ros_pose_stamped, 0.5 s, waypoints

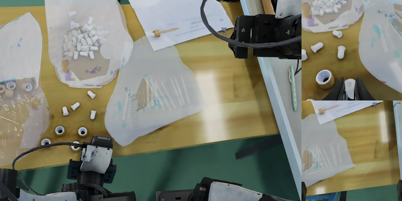R 278 -299 314, 46 -1 -89, 1 -100 2, 98. L 161 2 40, 92 -10 -38, -15 -99 -9, 13. Camera -1 -6 719, 36 -18 -91, -7 -98 17
right_pose: {position: {x: 0.2778, y: -0.2991, z: 0.3142}, orientation: {x: 0.972, y: 0.005, z: 0.236, w: 0.008}}
right_gripper: {position: 0.0982}
left_pose: {position: {x: 0.1609, y: 0.0015, z: 0.0399}, orientation: {x: 0.826, y: -0.085, z: 0.558, w: 0.004}}
left_gripper: {position: 0.0128}

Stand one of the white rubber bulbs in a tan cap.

right_pose: {position: {x: 0.2777, y: -0.2990, z: 0.3143}, orientation: {x: 0.972, y: 0.005, z: 0.236, w: 0.008}}
left_pose: {position: {x: 0.1600, y: 0.0044, z: 0.0306}, orientation: {x: 0.827, y: -0.096, z: 0.553, w: -0.012}}
left_gripper: {position: 0.0266}
